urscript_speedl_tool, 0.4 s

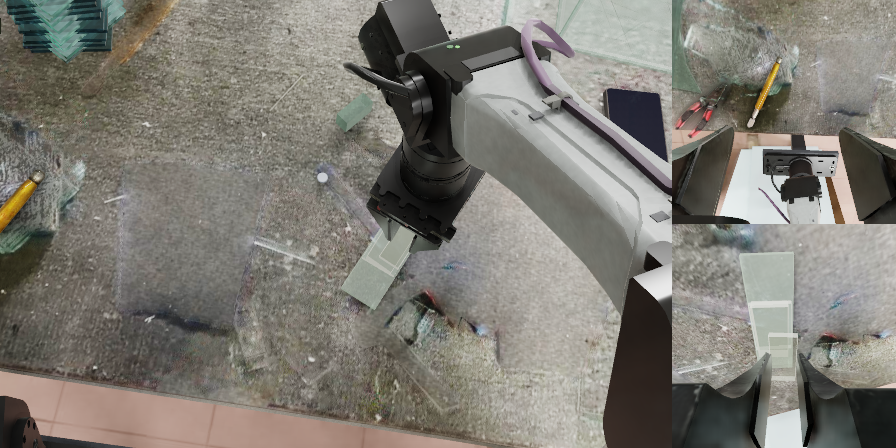R 117 642 250, 13 99 10, 83 -5 -55, 21. L -240 402 303, 4 90 43, 99 1 -11, 87. Camera 699, 7 93 37, 100 -8 0

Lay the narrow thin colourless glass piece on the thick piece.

speedl(in_tool([-0.002, -0.010, 0.038, 0.00, 0.00, 0.01]), a=5) # right
rq_move(225) # right
speedl(in_tool([0.000, 0.000, 0.000, 0.00, 0.00, 0.00]), a=5) # left
rq_move(0) # left
